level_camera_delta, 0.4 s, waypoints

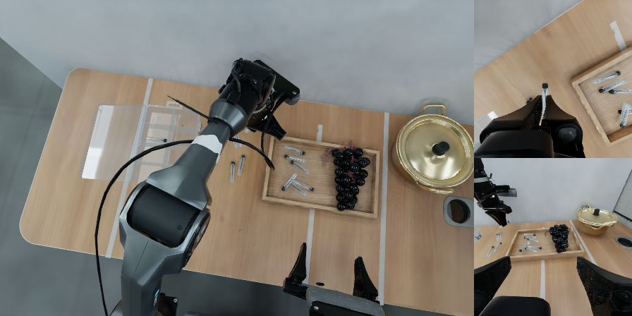R 171 619 -16, 19 39 90, 97 5 -23, 99. L 32 684 275, 4 100 7, 77 1 -64, 8. Camera 750, 0 96 27, 100 0 0

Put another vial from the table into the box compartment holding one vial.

L389493493499550507493
